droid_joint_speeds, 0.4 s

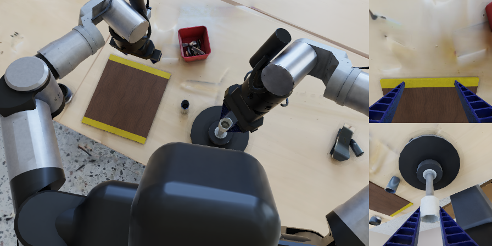R joints -106 -67 97 -109 -126 61 15, 283 -88 163, -21 26 -94, -79 -61 0, 33. L joints -77 47 -70 -63 82 74 65, 494 201 42, 12 -2 -99, -19 -98 0, 91. Camera 92 -1 983, 21 3 -98, 14 -99 0

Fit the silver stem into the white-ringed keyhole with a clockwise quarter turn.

[-0.02, -0.05, 0.04, -0.07, 0.03, -0.09, 0.17, 1.00, 0.00, 0.00, 0.00, 0.00, 0.00, 0.00, 0.00, 0.13]
